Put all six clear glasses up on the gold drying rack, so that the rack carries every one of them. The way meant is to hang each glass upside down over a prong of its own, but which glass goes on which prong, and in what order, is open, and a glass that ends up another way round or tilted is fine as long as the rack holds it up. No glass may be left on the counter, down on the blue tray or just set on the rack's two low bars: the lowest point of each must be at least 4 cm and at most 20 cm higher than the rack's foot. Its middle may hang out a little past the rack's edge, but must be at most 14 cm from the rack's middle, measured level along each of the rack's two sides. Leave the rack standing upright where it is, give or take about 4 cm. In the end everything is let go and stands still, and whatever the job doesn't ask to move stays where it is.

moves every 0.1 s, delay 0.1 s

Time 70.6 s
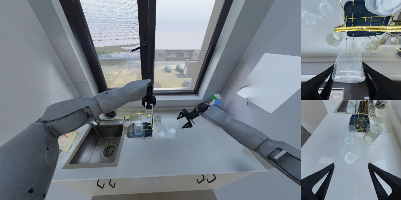C535 R565641370425564486481500598089e643599276 L501618392501599514400502499068e421565310 E500536

R484514497 L498526494
R482516496 L500523495
R483515494 L499527492
R490511495 L500521493
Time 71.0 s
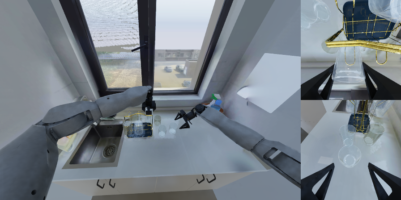C535 R560644370424564486481499598089e641601277 L501627390501599515400502498068e420569309 E500536

R491510497 L499510497
R490510497
R489510496 L500497502
R489511495
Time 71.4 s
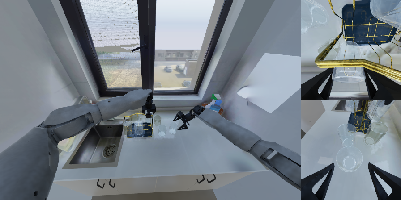C535 R558647369424564486482499598089e640602277 L501632388501599513400501498068e420571308 E500536

R491509496
R492508497
R492508497
R492508497
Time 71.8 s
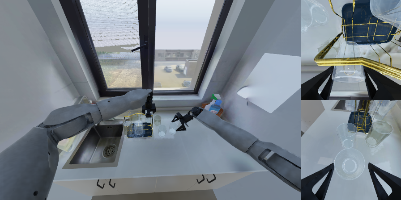C535 R555649369424564486482499598089e639603277 L501632389501599514400501498068e420571308 E500536

R494507497
R496505497
R498504498
R500503498
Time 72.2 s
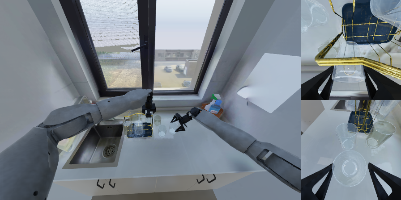C535 R553651368424564486481500598089e638604277 L501631389501599514400502498068e420571308 E500536

R499503498
R499503498
R499503499
R499501499
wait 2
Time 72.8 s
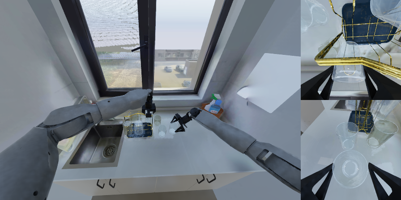C535 R553651368425564486481500598089e638605277 L501631389501599514400502498068e420571308 E500536

hold
R500500500500500500491 L500501500500500500519
R501500500500500500491 L500501500500500500519
R500500500500500500482 L500501500500500500514
R500500500500500500482 L500503498
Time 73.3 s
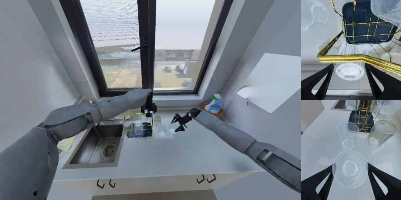C535 R553651368425564486481500598077e638605277 L501631389502599514400502498084e420571308 E500536

R500500500500500500482 L500503499
R500500500500500500482 L499502499
R500500500500500500491 L499502499
R500500500500500500491
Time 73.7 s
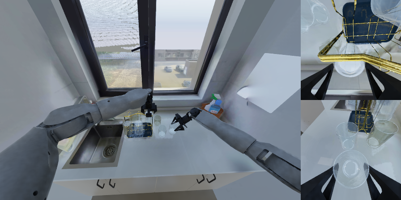C535 R553651368425564486481500598066e638605277 L501631389502599515400502498084e420571308 E500536

R500488500500500500491 L499489498
R500475500 L499475496
R501460500500500502490 L500458494500500498500
R504447503501500504490 L501446495501500496500
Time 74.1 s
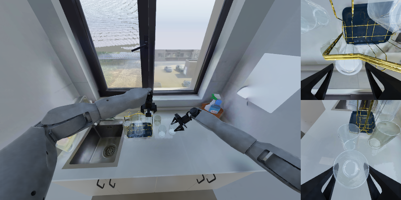C535 R552649366425564484481502598066e638604277 L501627387501599513400501498084e418569308 E500536

R509451506500502511490 L503455494502499489500
R510463504497503516490 L505471492503499484500
R512478499494504518490 L504485488501499481500
R513489495493504517490 L502494485499499482500
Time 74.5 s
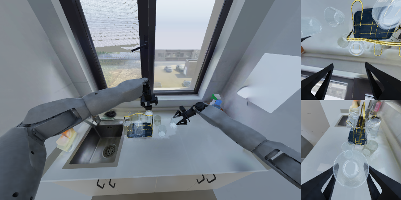C535 R554631368415551486484501599066e642601275 L505608385519597517402520499084e411564305 E500536

R511487494493503517490 L505492484500499481500
R511481497493503518490 L506488484501499481500
R508475499494504518490e499512489 L505487484501499481500
R507475499494504518490 L503490483500499482500
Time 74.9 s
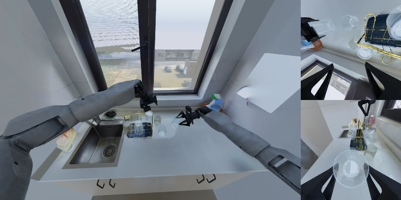C535 R558627366405529486488509599066e643606270 L508603379545587518411546498084e402568298 E500536

R502478497492503518490 L503490483500499482500
R498480495492502518490 L503489484500499482500
R495478497492503519490 L503488485500499481500
R495477498492503519490 L503488485500499481500
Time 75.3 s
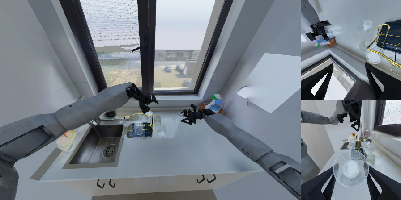C535 R560618365401504490491517598066e642610266 L511596374566572520427568499084e394573290 E500536

R492477499492502518490 L503488485500499481500
R490477499493502518490 L504487486500499481500
R488475500493503518490 L506486488500499482500
R488477500492502519490 L507487489500499482500
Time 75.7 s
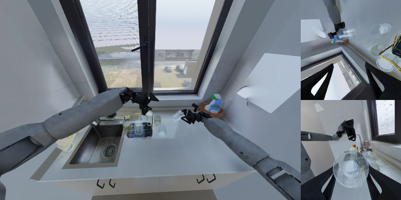C535 R557611365402480496490526596066e639616263 L513589369583550522448586499084e389578283 E500536

R488479500492502519490 L511486491501499481500
R487480500492502518490 L512488492500499481500e502523490
R487478500492501518490 L513494495500499485500e505523494
R488477501493501519490 L514500497500500488500
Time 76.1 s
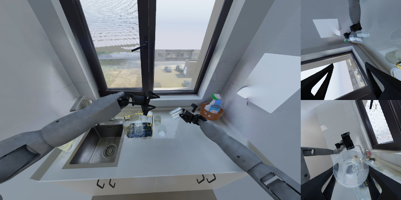C535 R552604365410457504487535593066e633623260 L516581366593526525473596500084e387583279 E500536

R487478502493502519490 L511505497499501494500
R486479501492501519490 L506502498
R486479501492501519490
R487479503493501519490e467523493
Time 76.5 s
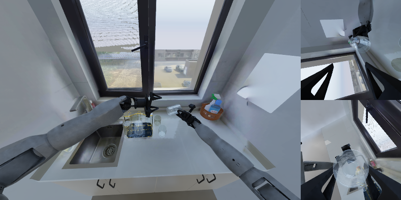C535 R548597367423438513480543588066e625630257 L520582365595518524481598500084e389588278 E500536

R488478504493501519490e465523494
R489479504493501518490
R491486500496500512490
R496487502499500506490
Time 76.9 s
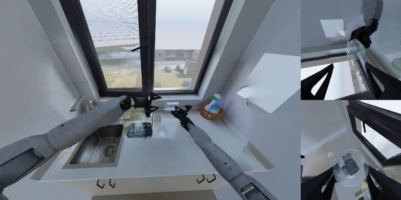C535 R543591368437425521473547584066e615637255 L520582365595518524481598500084e389588278 E500536

R500486505
R502484506
R501483505
R501484505
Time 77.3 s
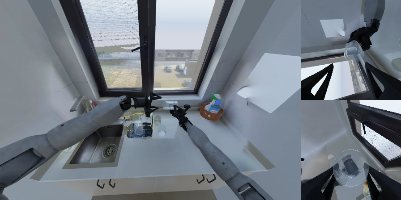C535 R541589369440423523471548583066e612638256 L520582365595518524481598500084e389588278 E500536

R500485505
R500485505
R500487504
R502490502
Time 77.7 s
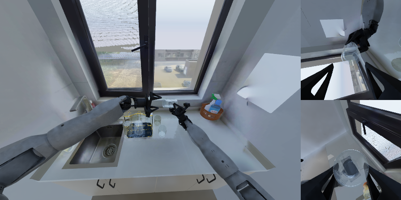C535 R540586371440423523471547583066e611637257 L520582365595518524481598500084e389588278 E500536

R503493502
R503493501
R503493501
R503493501
R502494501e495501501
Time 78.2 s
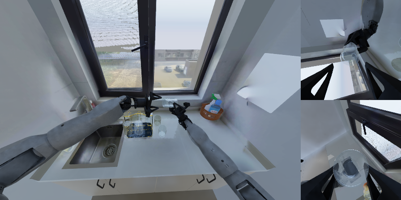C535 R540586371440423523471547583066e611637258 L520582365595518524481598500084e389588278 E500536

R501495500
hold
R498502499
hold
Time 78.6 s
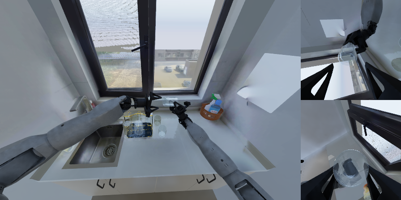C535 R540584372441422522471546584066e610637258 L520582365595518524481598500084e389588278 E500536

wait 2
L503497506500500500506
L507494511500500500506
L518496511
L527499507
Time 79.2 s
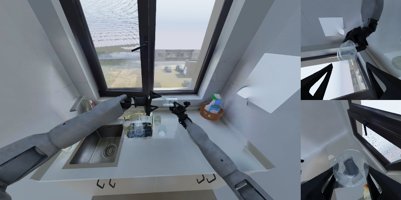C535 R540584372441422522471546584066e610637258 L519582368595519525480598499089e390588279 E500536

L528502504
L518504501
L512503502
L511502503
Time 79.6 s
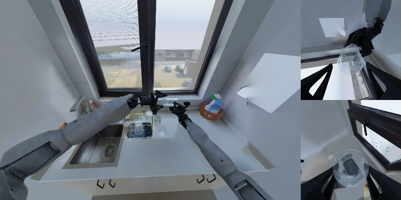C535 R540584372441422522471546584066e610638258 L529581369596518523482598499089e397590285 E500536

L512502504
L513501502
L511502501
L509502502
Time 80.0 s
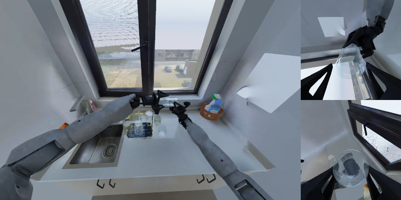C535 R540584372441422522471546584066e610638258 L533582371595518524482598500089e399591287 E500536

L508502502
L509502501
L507501500
L504501500
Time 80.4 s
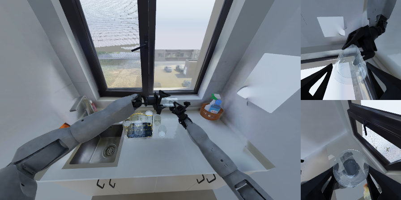C535 R540584372441422522471546584066e610638258 L535582371595518524482598500089e401591288 E500536

hold
hold
hold
L501500500500500501491
L501500500500500500491
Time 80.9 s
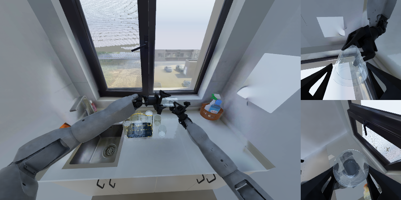C535 R540584372441422522471546584066e610638258 L536583371595518524481598500088e402591289 E500536

L500500500500500500482
L500500500500500500482
L500501500500500500482
L500499500500501500482
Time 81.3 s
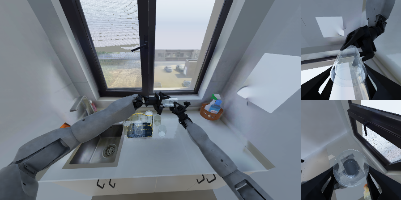C535 R540584371441422522471546584066e610638258 L536583371595519524480598500066e402591289 E500536

L500499500500500500491
L500500500500500500491
L500500500500500500491
hold
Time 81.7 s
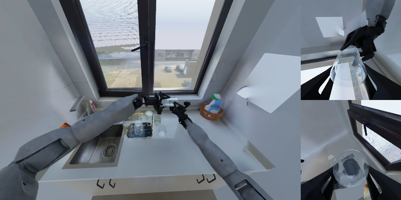C535 R540584372441422522471546584066e610638258 L536583371595519524480598500066e402591289 E500536

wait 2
R500500500500500501525
R500500500500500501525
R500501500500500500518
L500496500
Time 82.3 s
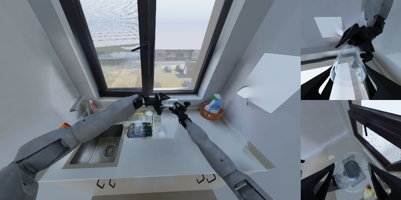C535 R541584371442422522470545584087e609638258 L536585371595520524479598499066e402591289 E500536

L499496500
L500497500
hold
R507510497 L489497497
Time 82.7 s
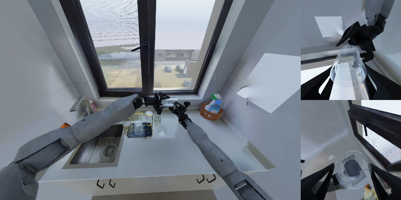C535 R541584371442422522470545584089e609638258 L536584372595520524480598500066e401591288 E500536

R514520494 L477495494
R518529493501501496500 L466498495498499506490
R521538494501503491500 L458504502496498514490
R516526497500502493500 L472501503498498511490
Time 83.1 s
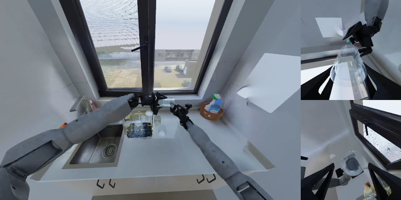C535 R545589369440422520471544585089e612638256 L528584370594525523475597497066e397589286 E500536

R507521497502502490500 L475497505498499510490
R500523497504503485500 L471504505495499514490
R496527496505504482500 L464508508495499518490
R499526497505504482500e515493496 L460504513496497518490e492484499
